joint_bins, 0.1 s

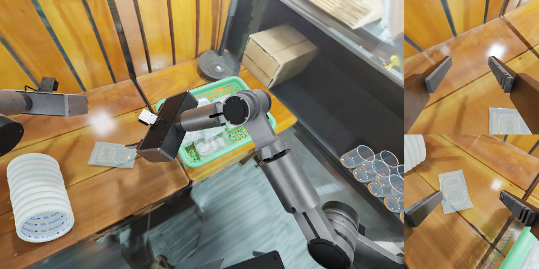R joints 154 -121 -81 -42 6 72 -40, 556 117 101, 38 59 -71, 84 -54 -1, 78. L joints -138 -78 133 -81 -23 74 -26, 687 273 106, 62 -16 -77, -26 -97 -1, 50. Camera 286 68 559, 44 -23 -87, -26 -96 12

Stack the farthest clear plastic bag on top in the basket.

129 126 128 134 130 125 124 215 128 128 128 128 128 128 128 138
